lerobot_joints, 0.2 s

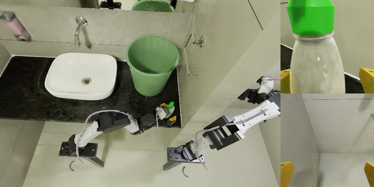R joints -63 91 94 -60 -49 -48, 279 -580 305, 84 3 -54, 3 -100 -2, 94. L joints -69 138 65 70 -12 -1, 240 -221 73, 54 -84 -4, -84 -54 0, 79. Camera -172 -35 995, 50 0 -87, 5 -100 2
{"right_j1.pos": -63.1, "right_j2.pos": 91.2, "right_j3.pos": 93.8, "right_j4.pos": -59.9, "right_j5.pos": -49.1, "right_j6.pos": -48.4, "right_grip.pos": 100, "left_j1.pos": -69.4, "left_j2.pos": 137.7, "left_j3.pos": 64.9, "left_j4.pos": 70.2, "left_j5.pos": -12.2, "left_j6.pos": -0.8, "left_grip.pos": 85}

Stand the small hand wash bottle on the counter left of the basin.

{"right_j1.pos": -63.1, "right_j2.pos": 91.2, "right_j3.pos": 93.8, "right_j4.pos": -59.9, "right_j5.pos": -49.1, "right_j6.pos": -48.4, "right_grip.pos": 100, "left_j1.pos": -68.7, "left_j2.pos": 137.9, "left_j3.pos": 64.7, "left_j4.pos": 69.4, "left_j5.pos": -12.5, "left_j6.pos": -1.1, "left_grip.pos": 78}
